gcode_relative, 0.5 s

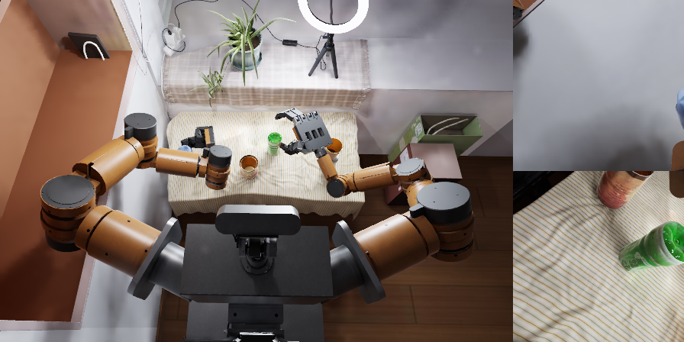R 505 -109 190, 13 57 -81, -99 16 -5, 99, tips -93 -62 158, -139 -166 150, -115 -188 147, -37 -90 43, -19 -109 34. L 442 306 120, -20 95 -25, 97 23 12, 64, tips -93 69 153, -121 146 150, -87 153 151, -37 90 41, -19 109 33. Camera -221 3 1391, 42 0 -91, 1 -100 1

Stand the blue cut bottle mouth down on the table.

T2 G91 G1 X3.9 Y9.2 Z-26.1 A1.7 B0.7 C-0.2 S62.6
